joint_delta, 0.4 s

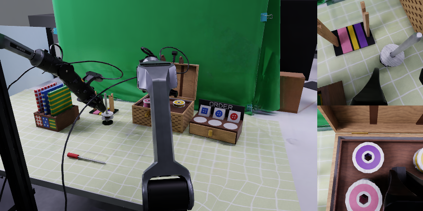R joints 26 134 -117 -20 49 38, 552 -102 90, 54 -3 -84, -6 -100 0, 12. L joints -22 105 -65 3 20 -3, 421 131 89, 53 -20 -82, -37 -93 -1, 65. Camera -370 -413 490, 87 31 -39, 34 -94 0

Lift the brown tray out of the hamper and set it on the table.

R501491476507532489488 L500500500500500500501
